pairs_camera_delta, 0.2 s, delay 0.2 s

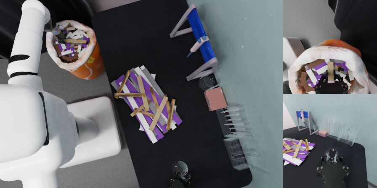R 202 385 964, 62 -69 38, 77 63 -10, 39. L -528 -369 1394, -1 17 98, 7 -98 17, 23. Camera 1154, 0 -16 -99

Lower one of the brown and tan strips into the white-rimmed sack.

R: position x=+0 y=+0 z=+0 rotation rx=+0.0 ry=+0.0 rz=+0.0 grip=-39 | L: position x=+3 y=+0 z=+1 rotation rx=-0.1 ry=+0.4 rz=+0.0 grip=-23
